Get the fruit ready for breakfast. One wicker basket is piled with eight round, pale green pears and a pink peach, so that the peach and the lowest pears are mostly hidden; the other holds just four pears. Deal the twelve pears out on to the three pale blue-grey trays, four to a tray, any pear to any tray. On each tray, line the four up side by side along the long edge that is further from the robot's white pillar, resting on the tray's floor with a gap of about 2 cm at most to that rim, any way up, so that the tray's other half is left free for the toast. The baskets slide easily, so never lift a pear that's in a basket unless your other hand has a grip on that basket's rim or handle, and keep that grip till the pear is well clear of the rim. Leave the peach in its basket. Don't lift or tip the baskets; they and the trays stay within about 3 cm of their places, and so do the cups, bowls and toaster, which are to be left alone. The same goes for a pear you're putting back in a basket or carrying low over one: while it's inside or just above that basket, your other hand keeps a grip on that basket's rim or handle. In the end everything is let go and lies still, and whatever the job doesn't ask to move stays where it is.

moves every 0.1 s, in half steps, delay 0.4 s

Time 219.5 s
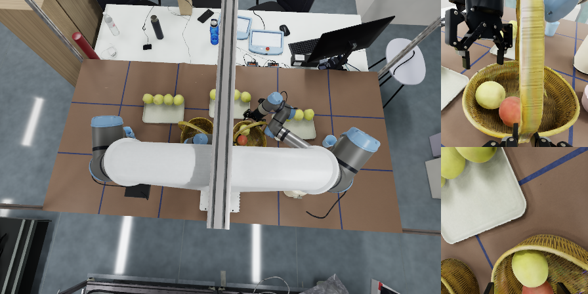C573 R550870403457589485583533456087 L527868371568570520534493406022

R496510498500500503500
R493520493499502506500
R490532490500502507500
R488538486499502508500
R488544486499502508500
R487544485499504508500
R488544486499504508500
R488544486496506508500
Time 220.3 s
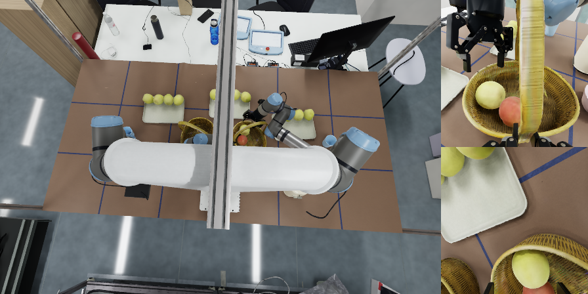C573 R549872402455588485583535456087 L527868371568570520534493406022

R487544485494508509500
R485546486490508510500
R486538488491508508500
R485534489490508510500
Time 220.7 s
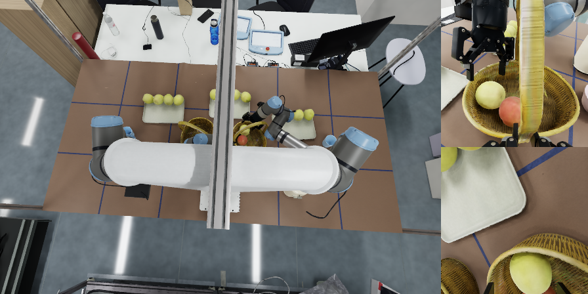C573 R547877400452586485581538455087 L527868371568570520534493406022

R485532489491508508500
R485534489490508510500
R485534489490508510500
R487526492492506506460
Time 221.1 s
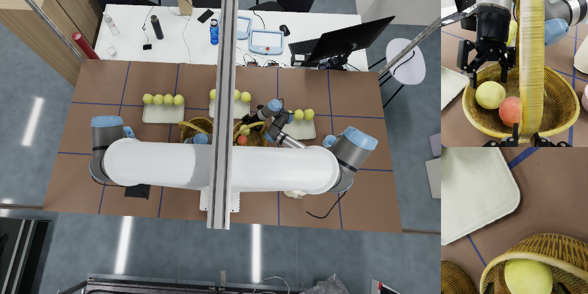C573 R546883399448584484578539451087 L527868371568570520534493406022

R491518494493504505460
R493510497497502502460
R496504498
R497500500498500501460
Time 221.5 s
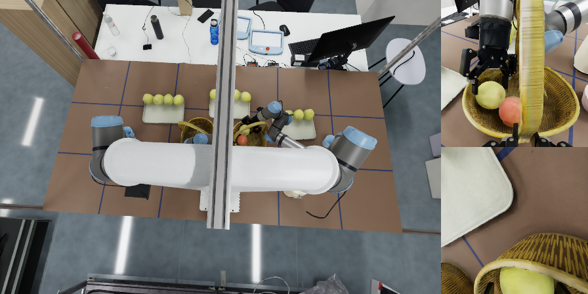C573 R544887397444581483575540447087 L527868371568570520534493406022

R497500500500500500460
R503482505505496497460
R511464512510492490460
R519446516515488487490
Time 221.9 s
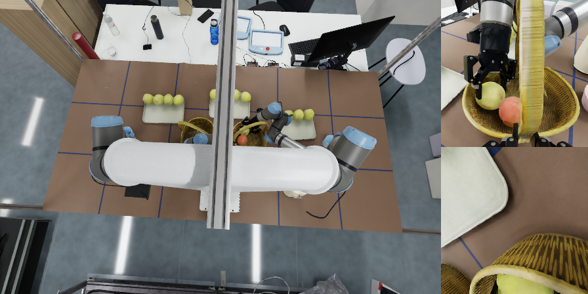C573 R544889397443580482574540445071 L527868371568570520534493406022

R526436523519486485490
R534408532515486480490
R540386540513486476490
R554374567512500468490
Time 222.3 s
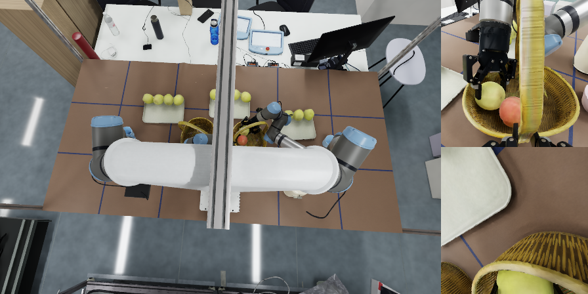C573 R543887397444581482575540447071 L527868371568570520534493406022

R567368590511514460490
R558398579510516469490
R542428556507514478490
R526456533505508487490
